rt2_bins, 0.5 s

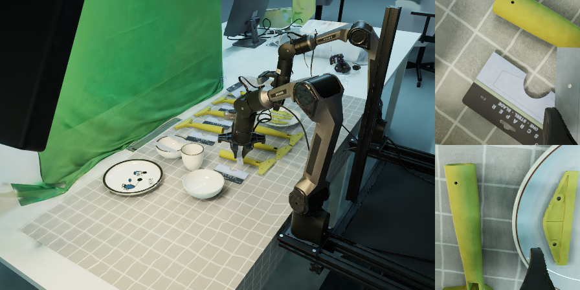R 336 -208 85, 4 8 -100, 13 -99 -8, 44. L 284 171 78, 24 -23 -95, -80 -59 -6, 18. Camera -250 1087 746, 48 -71 -52, -83 -56 0

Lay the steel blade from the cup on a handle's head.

0 128 128 128 128 128 128 142 92 112 115 131 120 62 244
